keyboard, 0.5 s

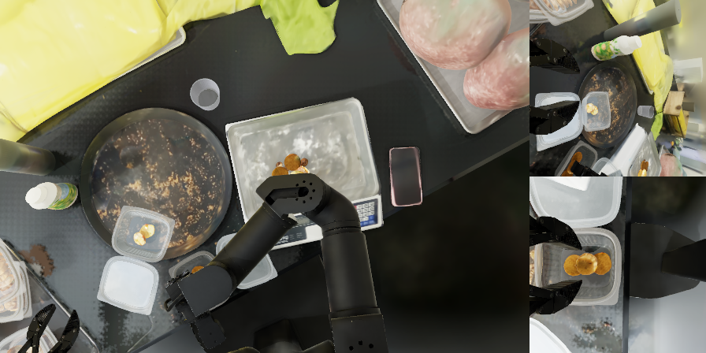R -167 1345 -202, 1 100 0, -87 0 -49, 48. L -457 1180 -248, 22 57 79, 96 0 -27, 43. Camera 1396, 0 100 5, 100 0 0

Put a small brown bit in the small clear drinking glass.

R> d39 r74 w44 e13
